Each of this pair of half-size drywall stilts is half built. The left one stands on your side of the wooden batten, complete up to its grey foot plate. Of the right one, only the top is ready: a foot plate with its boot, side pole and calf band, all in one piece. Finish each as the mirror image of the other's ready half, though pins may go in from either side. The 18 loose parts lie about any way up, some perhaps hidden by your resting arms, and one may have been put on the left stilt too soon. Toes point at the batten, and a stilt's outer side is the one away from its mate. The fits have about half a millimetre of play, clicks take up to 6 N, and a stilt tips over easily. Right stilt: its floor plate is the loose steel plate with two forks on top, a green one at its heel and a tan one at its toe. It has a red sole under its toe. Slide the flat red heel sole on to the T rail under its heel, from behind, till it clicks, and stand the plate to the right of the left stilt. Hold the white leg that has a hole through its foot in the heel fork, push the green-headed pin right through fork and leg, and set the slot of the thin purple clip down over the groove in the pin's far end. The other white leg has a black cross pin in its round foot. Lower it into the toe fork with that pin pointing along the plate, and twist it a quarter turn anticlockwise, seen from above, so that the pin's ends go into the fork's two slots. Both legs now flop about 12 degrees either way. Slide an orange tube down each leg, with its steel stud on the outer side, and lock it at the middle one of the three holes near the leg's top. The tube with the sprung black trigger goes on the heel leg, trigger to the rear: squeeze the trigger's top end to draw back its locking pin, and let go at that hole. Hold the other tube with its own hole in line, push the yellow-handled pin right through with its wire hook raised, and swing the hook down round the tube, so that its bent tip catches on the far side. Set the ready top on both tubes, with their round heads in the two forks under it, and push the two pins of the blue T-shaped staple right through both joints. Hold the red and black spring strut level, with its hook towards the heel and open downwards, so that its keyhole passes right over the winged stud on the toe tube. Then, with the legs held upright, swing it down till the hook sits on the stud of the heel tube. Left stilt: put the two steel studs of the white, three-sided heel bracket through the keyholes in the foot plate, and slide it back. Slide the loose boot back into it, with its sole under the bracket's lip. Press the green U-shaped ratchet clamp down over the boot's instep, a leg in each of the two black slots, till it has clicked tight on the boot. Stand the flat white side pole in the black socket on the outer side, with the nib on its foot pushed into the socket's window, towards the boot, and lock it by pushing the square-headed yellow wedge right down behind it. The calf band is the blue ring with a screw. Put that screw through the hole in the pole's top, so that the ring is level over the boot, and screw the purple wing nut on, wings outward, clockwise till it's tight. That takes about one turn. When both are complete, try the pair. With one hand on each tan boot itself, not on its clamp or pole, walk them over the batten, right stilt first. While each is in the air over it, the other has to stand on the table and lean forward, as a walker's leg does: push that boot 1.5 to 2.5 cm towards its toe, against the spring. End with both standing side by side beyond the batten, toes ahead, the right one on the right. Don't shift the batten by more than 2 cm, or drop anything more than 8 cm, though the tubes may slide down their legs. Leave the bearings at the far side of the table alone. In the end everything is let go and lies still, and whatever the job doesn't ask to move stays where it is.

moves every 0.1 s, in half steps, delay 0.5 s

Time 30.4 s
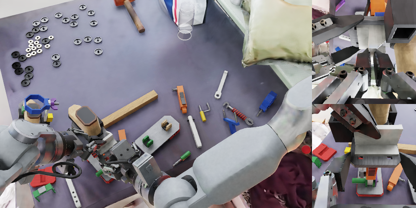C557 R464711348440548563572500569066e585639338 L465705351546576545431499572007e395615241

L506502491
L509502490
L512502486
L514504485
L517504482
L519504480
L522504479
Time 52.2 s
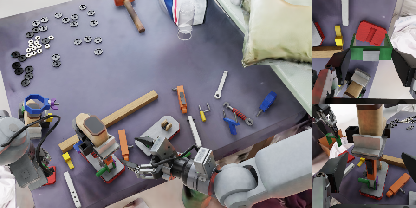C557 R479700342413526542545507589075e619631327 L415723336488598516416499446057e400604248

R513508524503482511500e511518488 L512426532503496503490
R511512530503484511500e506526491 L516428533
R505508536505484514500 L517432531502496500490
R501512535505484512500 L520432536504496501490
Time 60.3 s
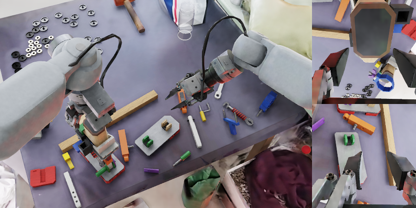C557 R510717390431571489449463578036e613642328 L454694361487598514426500433064e421598272

R544524530524492471500
R542524529524492471500
R542524529524494471500
R542524529524492471500
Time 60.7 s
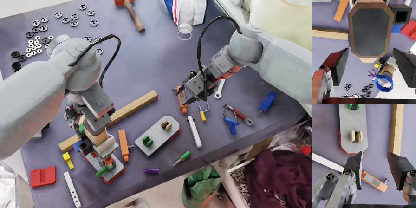C557 R520722397448586500438462568036e613638329 L453695361487598514426500433064e422597272

R542526529524492471500
R542526529524492471500e494510500
R539526526524492471500e493512502
R537530524522494470500
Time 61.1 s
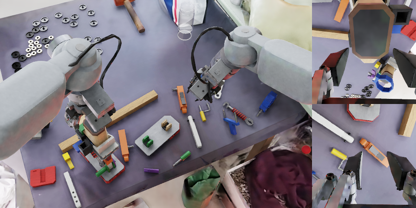C557 R530727405468594515427466559036e613636329 L453695360487598514426500433064e422597272

R539532524522492470500
R540534522522492470500
R540536522522494470500
R518526509513496483500
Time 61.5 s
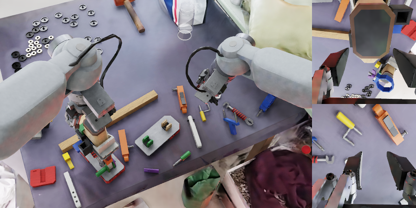C557 R541732412488594531417473550036e612636330 L454694361487598514426500433064e422597272

R516526504510496484500
R521524514515496481500
R519532507513494481500
R514520503507498489500
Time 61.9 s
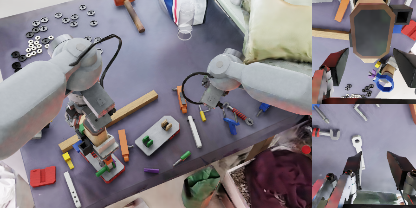C557 R550737419506588548411483542036e610637330 L454694361487598514426500433064e422597272

R510518502506498491500
R507516506507498489500
R506522500505498489500
R508518502506498491500
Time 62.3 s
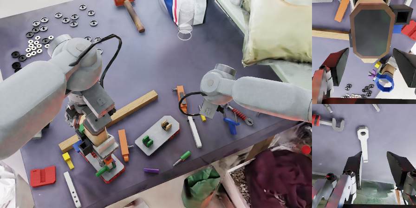C557 R553741422515581557408491538036e607640331 L454694361487598514426500433064e422597272

R510516502506498491500
R508518502504498491500
R505516503506498491500
R506512501503500495500
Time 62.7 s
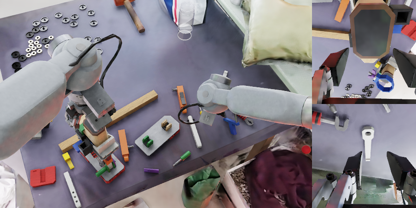C557 R555744423520576561407495536036e604642332 L454694361487598514426500433064e422597272

R503508497
hold
hold
hold
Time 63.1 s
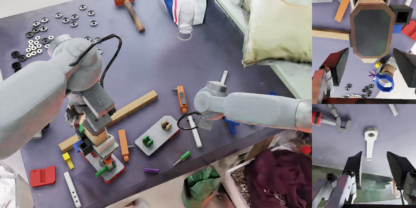C557 R556747424523572565406499535036e601644332 L454694361487598514426500433064e422597272

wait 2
R503520505
R504534507
R507530504
R508524508
R507520514502500499500
R507520512
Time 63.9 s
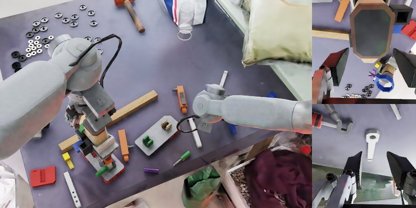C557 R557748424524571566406500535036e600645333 L454694361487598514426500433064e422597272

R506514508
R504512507
R502512507
R504512509
